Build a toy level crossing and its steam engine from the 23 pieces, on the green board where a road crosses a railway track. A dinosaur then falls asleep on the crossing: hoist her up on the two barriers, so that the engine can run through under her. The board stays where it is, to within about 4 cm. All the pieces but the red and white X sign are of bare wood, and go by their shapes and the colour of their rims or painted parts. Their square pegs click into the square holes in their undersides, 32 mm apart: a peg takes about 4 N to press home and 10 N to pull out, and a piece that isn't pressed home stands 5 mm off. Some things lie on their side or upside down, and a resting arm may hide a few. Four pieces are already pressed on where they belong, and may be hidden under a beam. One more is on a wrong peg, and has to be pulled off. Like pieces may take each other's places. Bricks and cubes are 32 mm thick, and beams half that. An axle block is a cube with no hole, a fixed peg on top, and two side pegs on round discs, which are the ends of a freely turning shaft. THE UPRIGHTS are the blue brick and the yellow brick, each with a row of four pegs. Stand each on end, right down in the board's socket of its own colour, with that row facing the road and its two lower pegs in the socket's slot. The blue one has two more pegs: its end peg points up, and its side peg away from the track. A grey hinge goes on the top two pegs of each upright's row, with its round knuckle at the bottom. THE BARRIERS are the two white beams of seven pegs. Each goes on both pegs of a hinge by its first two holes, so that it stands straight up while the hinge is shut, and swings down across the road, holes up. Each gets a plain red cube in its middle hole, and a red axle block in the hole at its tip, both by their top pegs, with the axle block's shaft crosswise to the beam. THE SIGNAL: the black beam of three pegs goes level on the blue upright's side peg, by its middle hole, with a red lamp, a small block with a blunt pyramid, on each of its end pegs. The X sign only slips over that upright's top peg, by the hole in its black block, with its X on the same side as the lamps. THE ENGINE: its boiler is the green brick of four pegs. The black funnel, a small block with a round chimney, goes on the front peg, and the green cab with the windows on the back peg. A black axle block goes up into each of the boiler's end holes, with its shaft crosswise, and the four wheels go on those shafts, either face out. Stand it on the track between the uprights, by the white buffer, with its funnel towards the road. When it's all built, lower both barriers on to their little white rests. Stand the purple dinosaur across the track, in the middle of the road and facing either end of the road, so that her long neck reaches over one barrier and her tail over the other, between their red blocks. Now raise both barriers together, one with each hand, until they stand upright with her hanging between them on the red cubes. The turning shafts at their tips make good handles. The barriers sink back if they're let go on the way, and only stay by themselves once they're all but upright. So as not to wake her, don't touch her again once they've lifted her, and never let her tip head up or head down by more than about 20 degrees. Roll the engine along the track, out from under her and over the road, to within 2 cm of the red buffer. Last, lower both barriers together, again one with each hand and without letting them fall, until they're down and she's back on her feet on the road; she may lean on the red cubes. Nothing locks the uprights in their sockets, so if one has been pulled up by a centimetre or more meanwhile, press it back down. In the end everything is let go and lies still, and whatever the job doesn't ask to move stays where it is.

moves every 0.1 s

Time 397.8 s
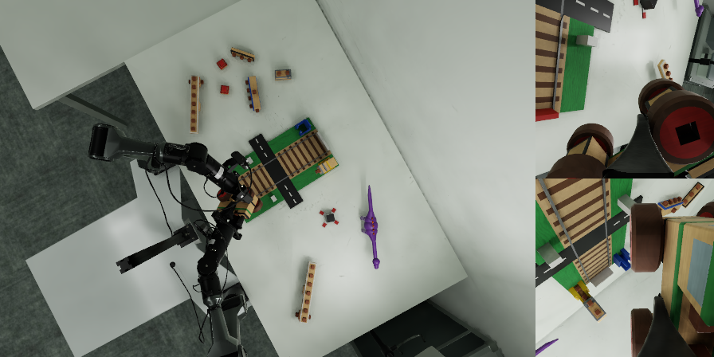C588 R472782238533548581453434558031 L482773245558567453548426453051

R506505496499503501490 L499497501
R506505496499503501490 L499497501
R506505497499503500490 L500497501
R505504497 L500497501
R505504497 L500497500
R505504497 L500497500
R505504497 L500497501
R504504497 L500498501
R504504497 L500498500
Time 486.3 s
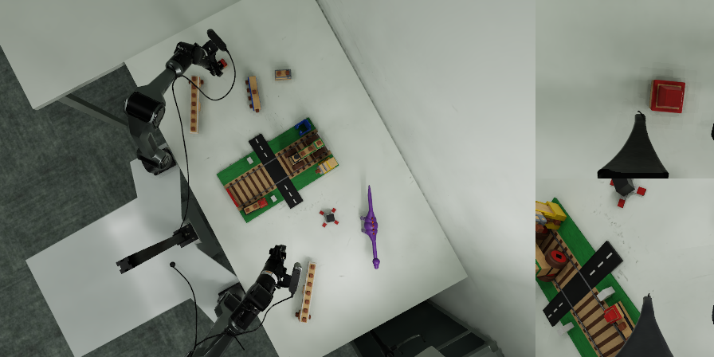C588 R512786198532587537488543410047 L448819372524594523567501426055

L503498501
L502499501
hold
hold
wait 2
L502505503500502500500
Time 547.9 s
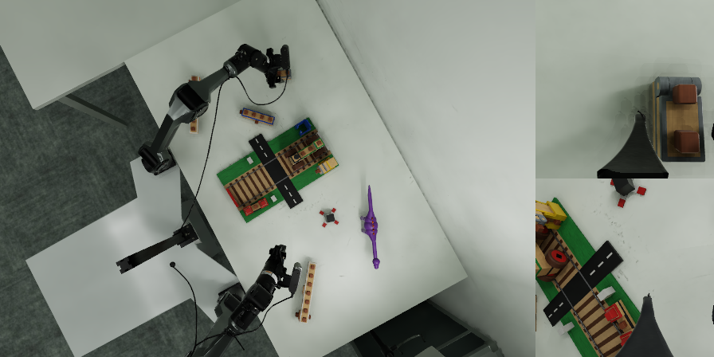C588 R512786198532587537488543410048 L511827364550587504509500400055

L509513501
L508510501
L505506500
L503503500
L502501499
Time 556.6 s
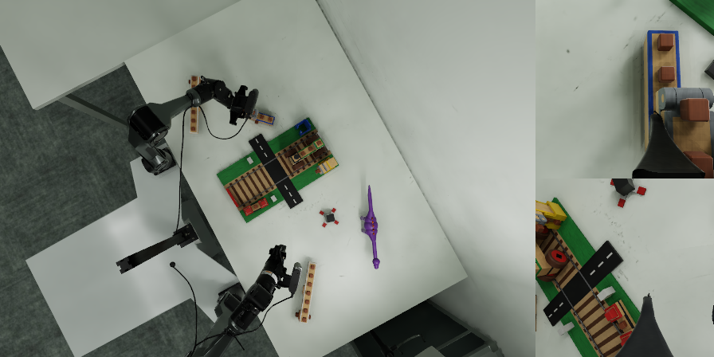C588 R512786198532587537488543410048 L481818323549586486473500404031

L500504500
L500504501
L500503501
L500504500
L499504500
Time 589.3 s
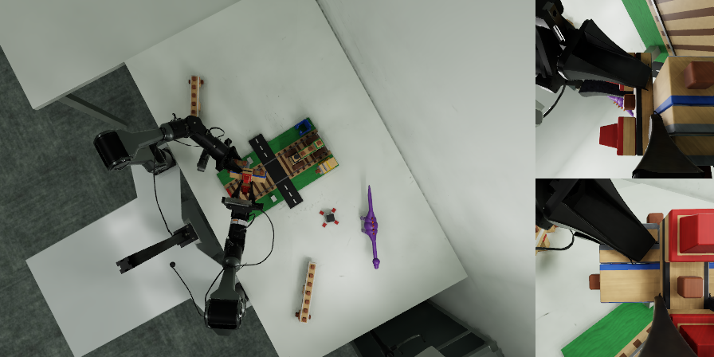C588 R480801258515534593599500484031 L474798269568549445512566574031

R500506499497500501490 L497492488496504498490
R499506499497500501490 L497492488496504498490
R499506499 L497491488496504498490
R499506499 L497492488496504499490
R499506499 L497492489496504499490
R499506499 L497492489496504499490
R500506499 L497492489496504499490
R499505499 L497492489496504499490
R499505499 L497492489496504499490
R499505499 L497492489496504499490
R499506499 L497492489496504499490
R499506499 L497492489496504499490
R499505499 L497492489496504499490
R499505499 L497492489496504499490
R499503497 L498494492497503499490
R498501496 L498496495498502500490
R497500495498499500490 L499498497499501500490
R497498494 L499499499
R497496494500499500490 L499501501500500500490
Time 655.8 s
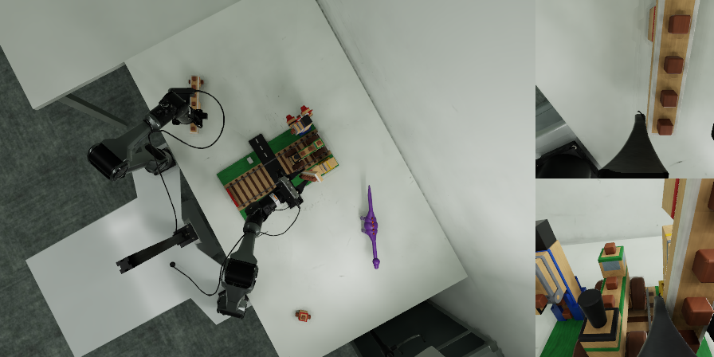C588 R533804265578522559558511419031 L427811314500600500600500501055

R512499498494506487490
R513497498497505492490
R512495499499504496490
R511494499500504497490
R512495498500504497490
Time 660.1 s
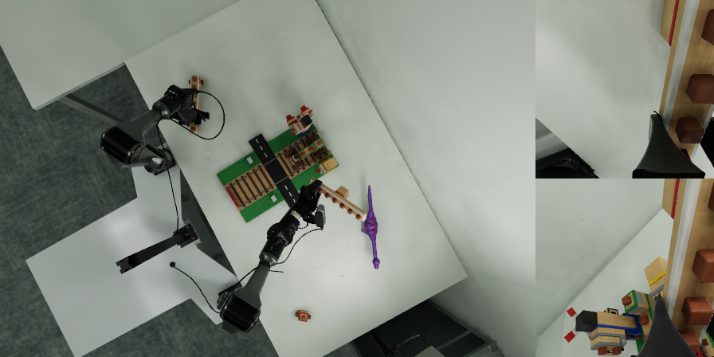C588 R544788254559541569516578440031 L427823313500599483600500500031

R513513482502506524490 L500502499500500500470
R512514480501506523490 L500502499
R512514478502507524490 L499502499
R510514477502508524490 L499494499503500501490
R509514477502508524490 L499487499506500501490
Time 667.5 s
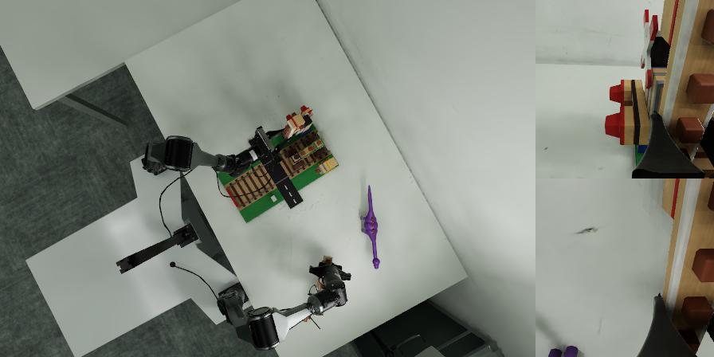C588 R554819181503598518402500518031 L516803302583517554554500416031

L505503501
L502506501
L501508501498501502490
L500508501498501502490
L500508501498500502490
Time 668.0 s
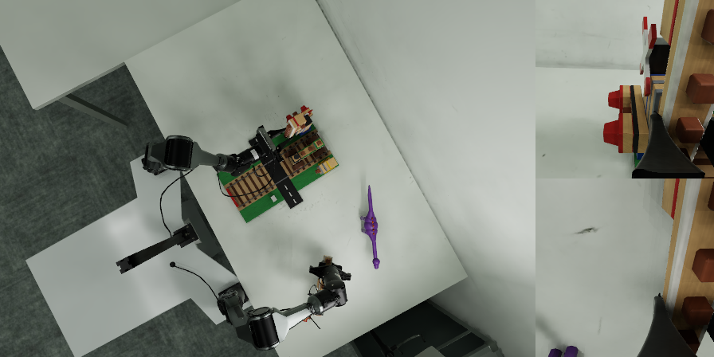C588 R554819181503598518402500518031 L517803302583516553554500416031

L500508500498500502490
L500507500
L500506500
L500505500
L500504501
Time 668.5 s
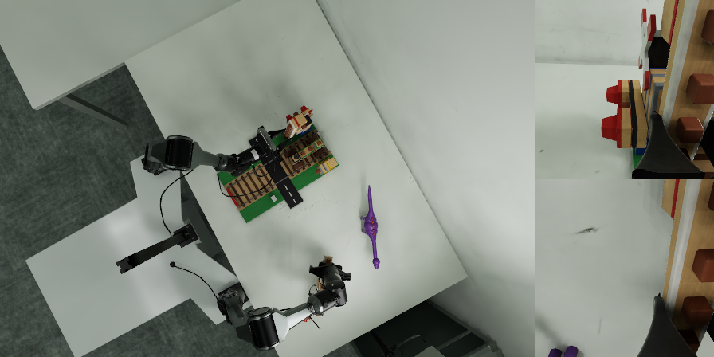C588 R554819181503598518402500518031 L517804302583518553554500416031

L500502501
hold
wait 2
L499500501499499500490
L499501502
L499501502
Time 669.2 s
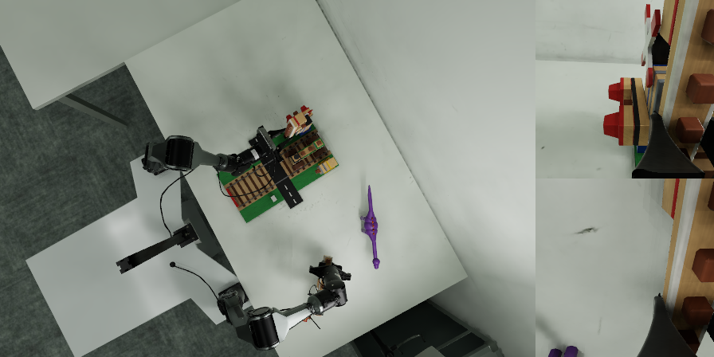C588 R554819181503598518402500518031 L517805302582519553555499416031

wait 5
L501500500
hold
L502500500
L502499500
L502499500
hold
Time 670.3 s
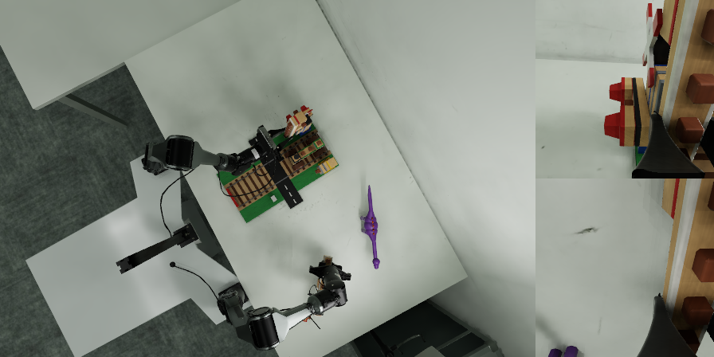C588 R554819181503598518402500518031 L517805303582519554555499416031

L502499500
hold
L502500500
hold
L501500501
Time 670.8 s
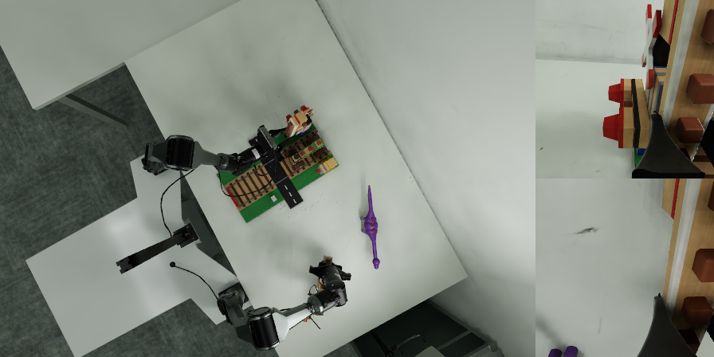C588 R554819181503598518402500518031 L518805303582519554555498416031

hold
L502500501
L502500501
L503500501
L503500501
L502500501
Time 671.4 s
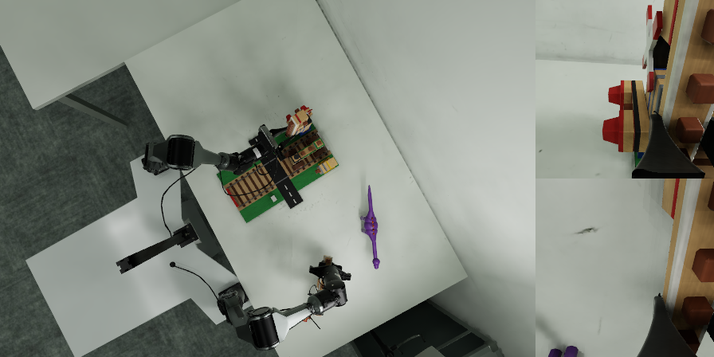C588 R554819181503598518402500518031 L519805303582519554555498417031

L502500501
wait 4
L502498503
L504496505501500499490
L505494507501499498490
L506492509501499497490
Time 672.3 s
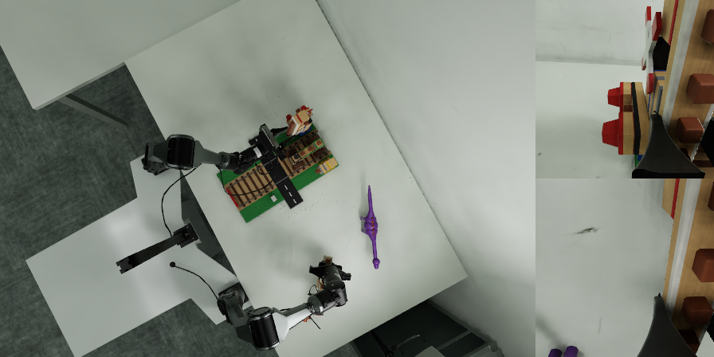C588 R554819181503598518402500518031 L520804304583519553555499416031

L505492508502499495490
L504493506502499494490
L503493505503499494490
L502493505503498493490
L502493505503498494490
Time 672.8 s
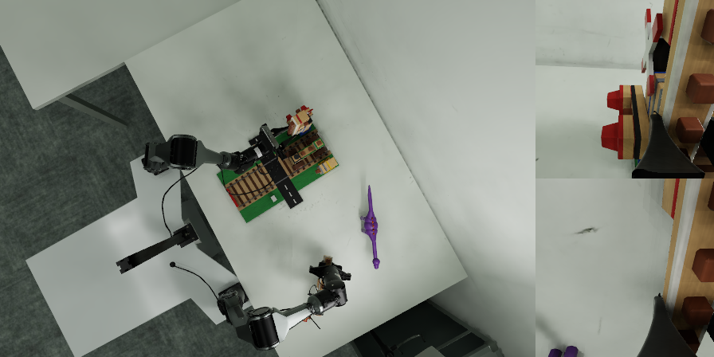C588 R554819181503598518402500518031 L520805304583515553554499416031

L502493505502498495490
L502492507501498497490
L502492508500498499490
L502492508499498500490
L503492508498499501490
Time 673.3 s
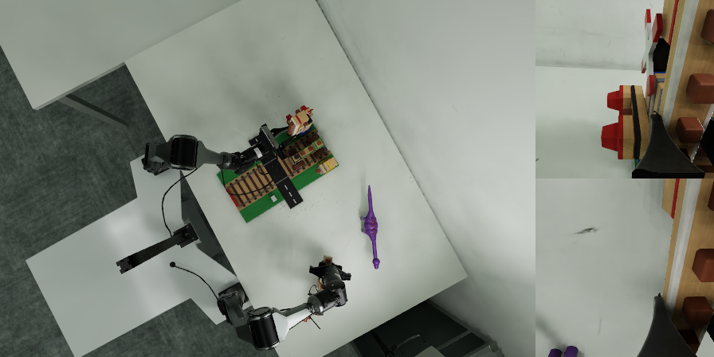C588 R554819181503598518402500518031 L520805304583516554554499416031

L503493508
L502493508
L502493507
L502493507
L502493507
L502493507
L502493507
L502493507
L502493507
L502493507
L502493507
L502493507
L502493507
L500494504
L499495502
L497496500499499499490
L496497498
L495499496499499500490
L494500495
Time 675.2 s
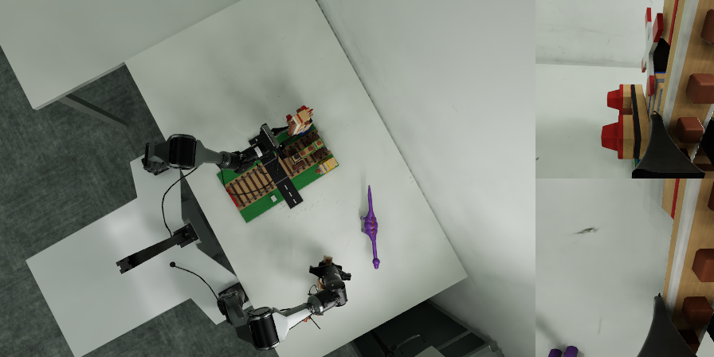C588 R554819181503598518402500518031 L520805304583517553554499416031

L494500497
L494499497
L494499497
L494499497
L494499497
L494499497
L495499497
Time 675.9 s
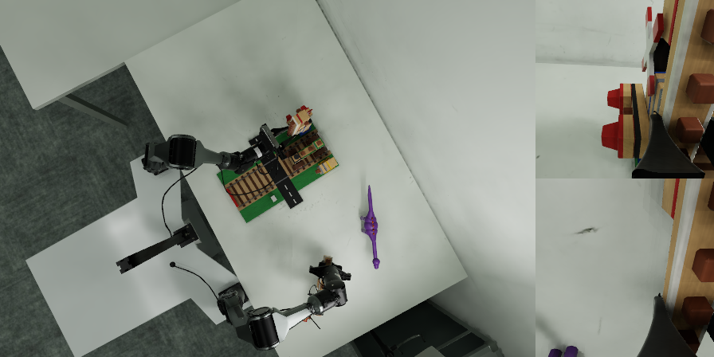C588 R554819181503598518402500518031 L520805304583517554555499416031

L495499498
L495499498
L495499498
L496499498
L495499498
L495499498
L495499498
L496499498
L496499498
L495499498
R500504500 L499500500500501501490
R500509501 L502500503
R500511501 L502500502
R500513500 L501501502
R500512500 L501501501500500501517
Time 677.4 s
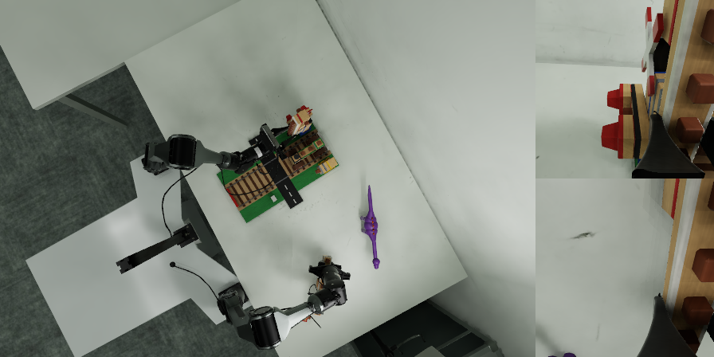C588 R553822181502598518402499518031 L520805304583518553554498416032

R500511501 L501501501500500501517
R500507501 L501500501500500501515
R500505501
R500504501501499499524 L491498494
R500504501501499499524 L482495488
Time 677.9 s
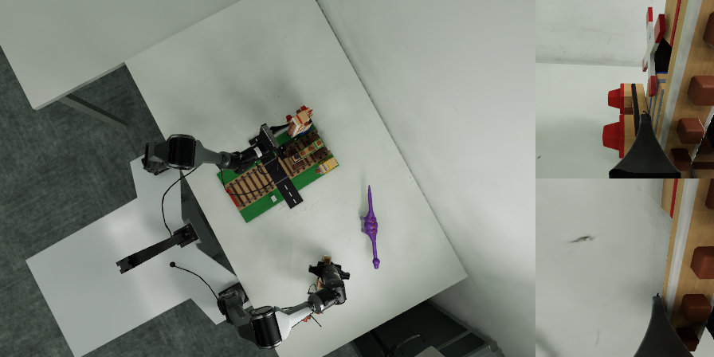C588 R554823181503598518402499518043 L519804303583518553554499416047

R500503501501500499520 L480495486499500500500
R499503501 L483496486499501499500
R498491497 L491488486501504497500
R497480493500500501500 L496481483501506496500
R495478480 L500473479501508494500
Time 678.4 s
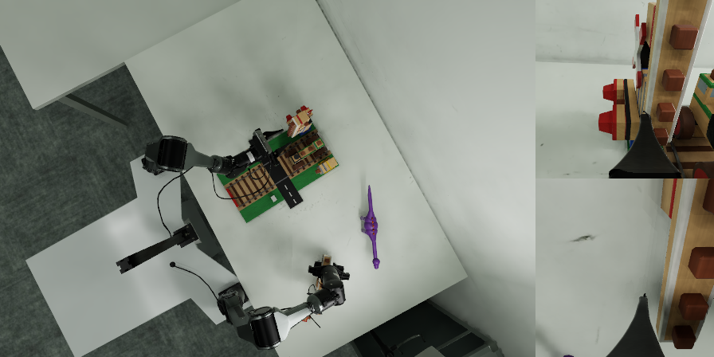C588 R553822180503598518402500517054 L514800298585518550551498414047

R493480468 L502470476501510494500
R492487461 L502468474501511494500
R490492459 L502468473500512494500
R489496461 L502466474498513494533
R489496462 L502464476496513494533
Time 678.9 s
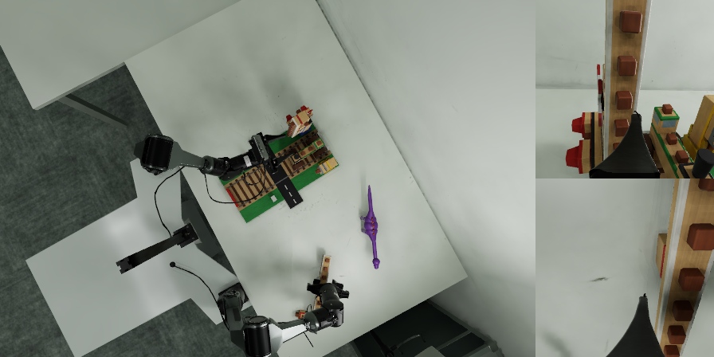C588 R552818165504598518402501518054 L516786289592509537538493408069

R492497475 L501475482496510496519
R492497476 L503475482494510497500
R492497474 L505470481492512497500
R492497479 L505474484493510497500
R492498478499500501500 L506471482492512498500
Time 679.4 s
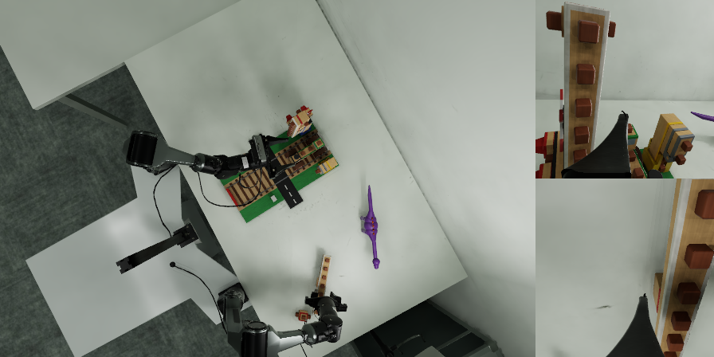C588 R550818154504598518402501517054 L517775281597507523524483404079

R491498477 L506469481491514499500
R492498479 L505472484492512500500
R492498476 L505470482492513503500
R492498474 L504468480492515506500
R493498480 L503475484494512505500
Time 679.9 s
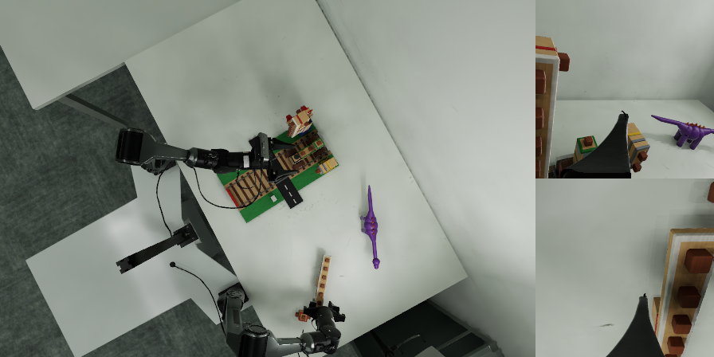C588 R548818145504598518402501518054 L519763274599511504507472404079

R493498480 L499477491498510510500
R492498480 L497477497502508516500
R493498484 L494478500504506520500
R494497491 L490481500506505522500
R496497497 L488489508507499522500
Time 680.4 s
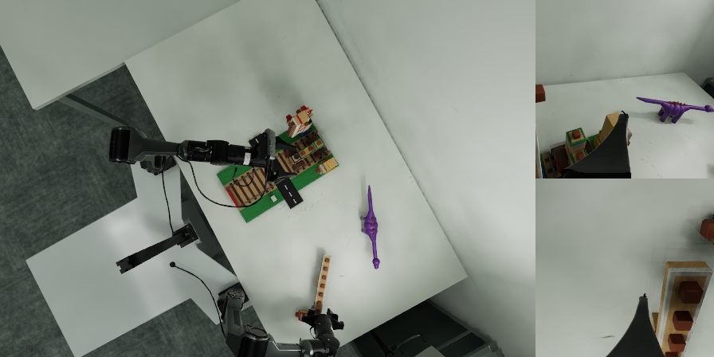C588 R547818140504598518402501518054 L518753272594533494502475403079

R496497499 L486495517509494522500
R496497499 L486496526508488519500
R497497499 L487496531507484517500
R497498499 L490497535507481514500
R499498499 L492499535506479513500
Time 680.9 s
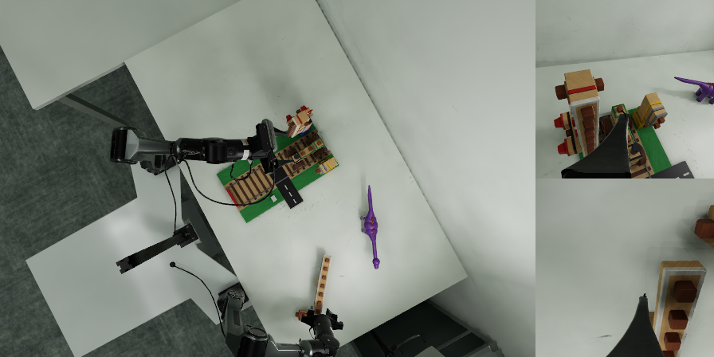C588 R547817140503598518402500518054 L513748283584553514524488404079

L496503536505478510500
L498505536505477508500
L505512533504481506500
L510517528503485504500
L512518523502489503500
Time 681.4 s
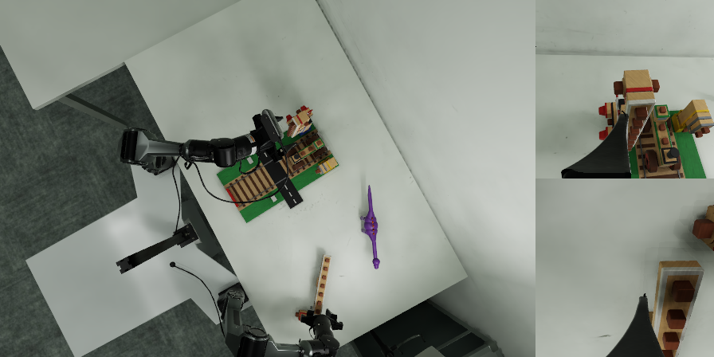C588 R546817140503598518402500518054 L513750294573558536547496412079

L511516520502491502500
L508511514502494501500
L507509512502496500500
L507508511502497500500
L508508511
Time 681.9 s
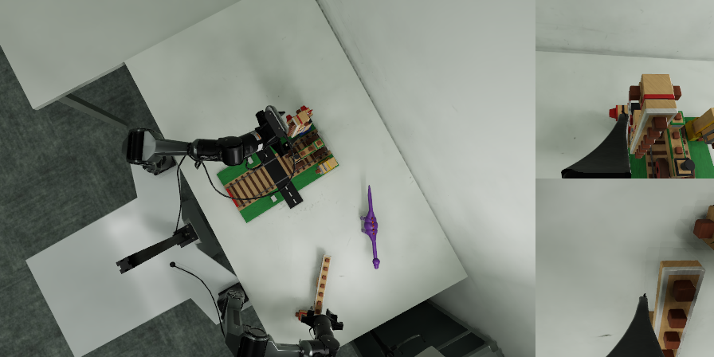C588 R546817140503598518402500518054 L515753299570558542553498415079

L509509509
L509510508501498500500
L509509508
L509509508
L507507506
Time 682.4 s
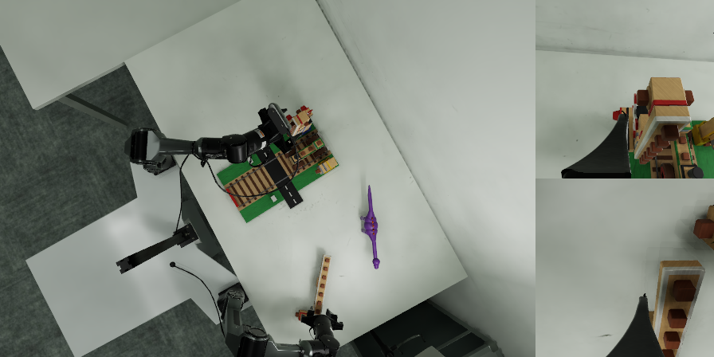C588 R547817140503598518402500518054 L517756302569558544554499416079

L506505504
L505504502
L505504502
L505504502
L504504502
L504503502
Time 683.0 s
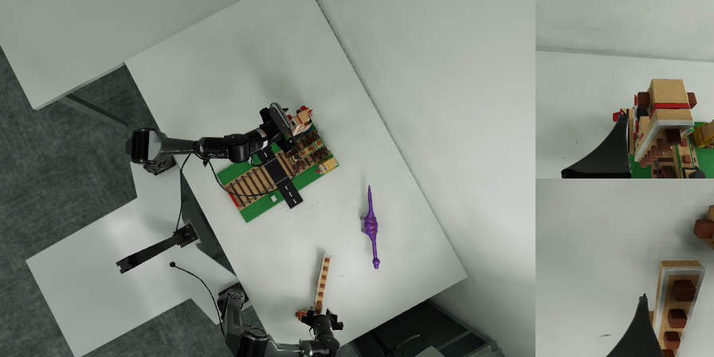C588 R547817140503598518402500518054 L518756302569558544554499416079

L502501501
hold
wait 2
R500505500
R500509499
R500514499
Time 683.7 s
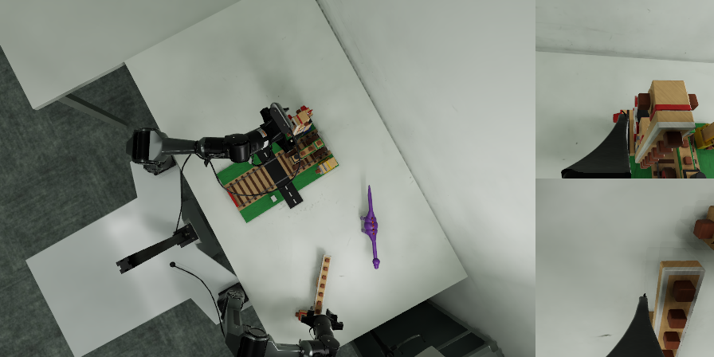C588 R546817140503598518401500517054 L518757303569558544555499416079

R498518500
R498519500
R499518501
R500514501
R500510501
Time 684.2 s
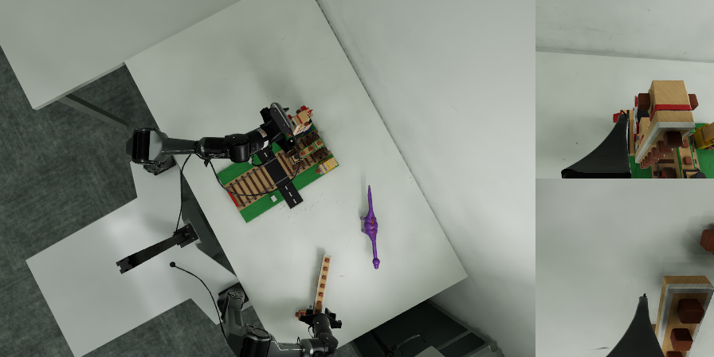C588 R546822139503598517401500517054 L518757303569558544555499416079

R499507501
R499507501
R499507501501502501460
R499506502501502501460
R499505502501502501461
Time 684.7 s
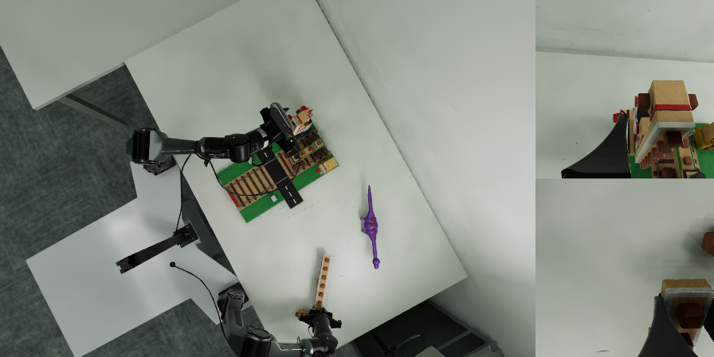C588 R546822139503598517401500517031 L518757303569558544555499416079

R499504502500501500470
R500503502500501500470
R500503501500501500470
R498492500
R497481499
R489479496500500501490
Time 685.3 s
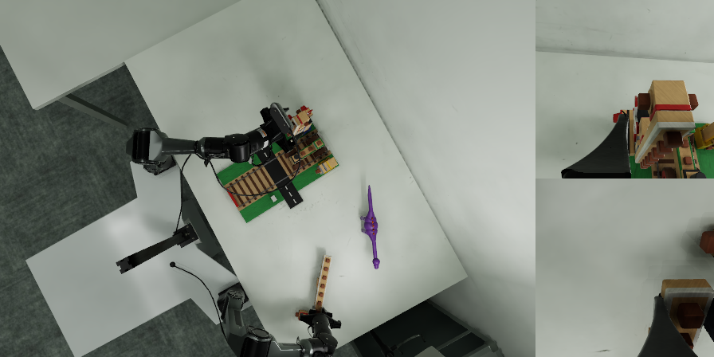C588 R546822139503598518402500518031 L518757303569558544555499416079

R483477492
R479482488
R478488487
R483492491
R486494493499497500490
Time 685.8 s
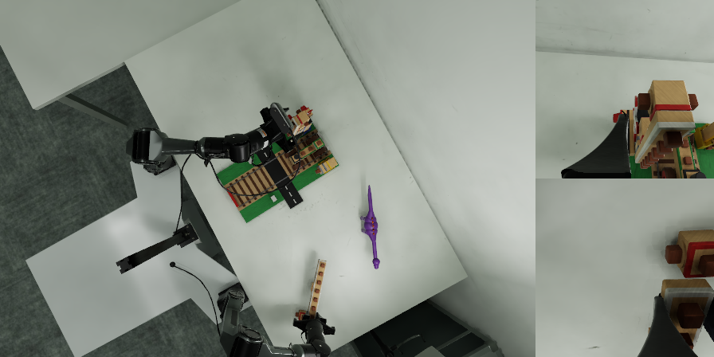C588 R539818135503598518402499520031 L518757303569558544555499416079

R487494494499497500490
R488495493
R490494493
R492496494
R493497495
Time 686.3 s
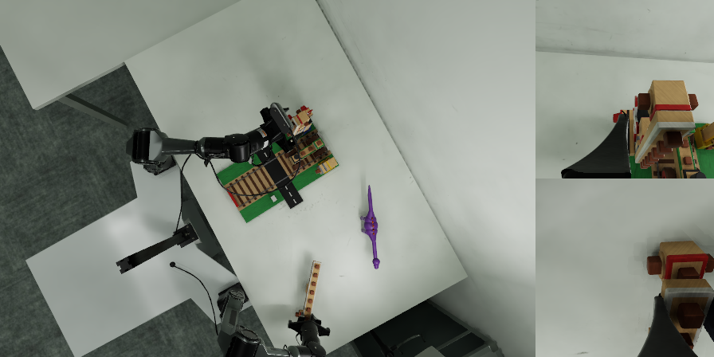C588 R535819134501598519402498519031 L518757303569558544555499416079

R494498495
R496497495
R497497496
R498497497
R498497498
